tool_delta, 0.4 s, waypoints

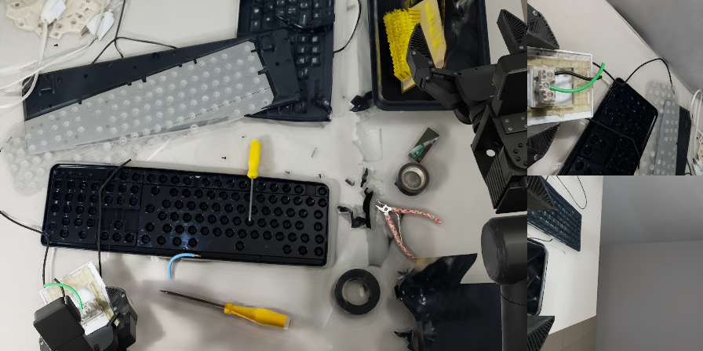R 256 856 457, -17 23 96, 98 0 18, 108. L -257 1040 89, -35 74 57, 86 0 52, 85. Camera 1091, 0 96 26, 100 0 0

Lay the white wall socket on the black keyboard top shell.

L560562554495499506486
